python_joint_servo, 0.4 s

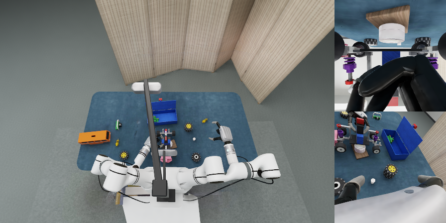R joints 2 -61 2 -112 -87 83 3, 308 -322 244, 42 72 -55, 90 -27 34, 98, tips -5 66 147, -11 154 152, -14 79 81, -30 80 71, -46 83 61. L joints -22 -108 -1 -96 70 66 11, 282 25 100, -1 -94 -33, 100 0 -1, 30, tips 0 90 124, 20 119 148, 18 80 81, 34 81 71, 54 79 71. Camera -100 -13 1288, 48 0 -88, -2 -100 -1
right.servo_j([0.038, -1.058, 0.038, -1.947, -1.518, 1.442, 0.053])
right.gripper.move(0.098)
right.move_thumb(-0.005, 0.066, 0.147)
right.move_index(-0.011, 0.154, 0.152)
right.move_middle(-0.014, 0.079, 0.081)
right.move_ring(-0.030, 0.080, 0.071)
right.move_little(-0.046, 0.083, 0.061)
left.servo_j([-0.384, -1.879, -0.023, -1.683, 1.223, 1.151, 0.198])
left.gripper.move(0.030)
left.move_thumb(0.000, 0.090, 0.124)
left.move_index(0.020, 0.119, 0.148)
left.move_middle(0.018, 0.080, 0.081)
left.move_ring(0.034, 0.081, 0.071)
left.move_little(0.054, 0.079, 0.071)

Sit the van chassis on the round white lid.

left.servo_j([-0.387, -1.949, -0.043, -1.674, 1.196, 1.174, 0.255])
left.gripper.move(0.000)
left.move_index(0.020, 0.119, 0.147)
